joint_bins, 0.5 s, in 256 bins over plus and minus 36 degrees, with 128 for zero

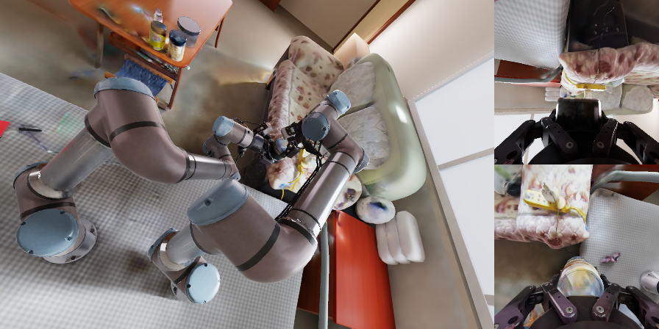R joints 67 -81 74 -83 -90 -121, 562 -325 224, 0 0 -100, -99 -15 0, 87. L joints 45 -56 94 -204 -119 8, 566 -333 172, 26 -94 -21, 97 26 0, 85. Camera -6 -12 801, 55 -25 -79, 26 -85 45

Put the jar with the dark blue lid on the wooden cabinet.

128 128 131 126 128 128 254 128 128 128 128 128 128 131
